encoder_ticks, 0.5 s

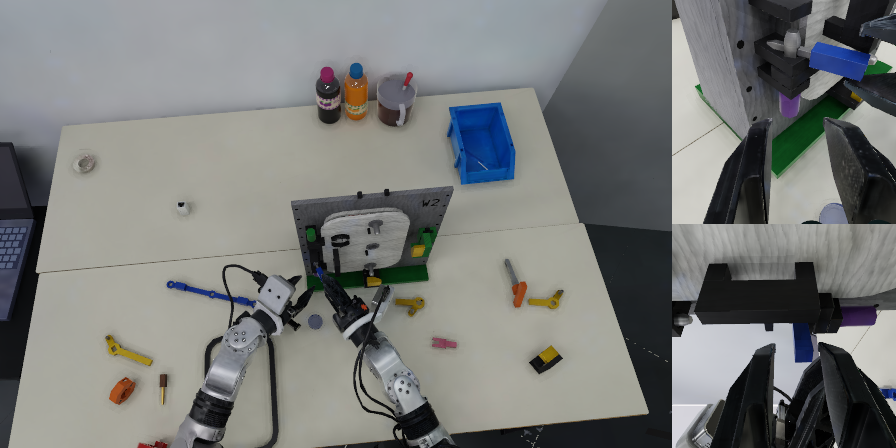R joints -27 4 15 5 94 6 -13, 393 33 139, 87 50 0, 0 1 -100, 24. L joints -41 41 -23 4 -41 33 -19, 402 76 110, 68 -63 -37, -68 -73 0, 28. Camera 79 22 1017, 44 -2 -90, -8 -100 -2
1738,2089,2214,2102,3117,2116,1902,24,1580,2516,1789,2092,1579,2425,1832,28

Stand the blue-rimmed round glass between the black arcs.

1802,2103,2198,2024,3091,2159,1873,25,1580,2516,1789,2092,1579,2425,1832,29
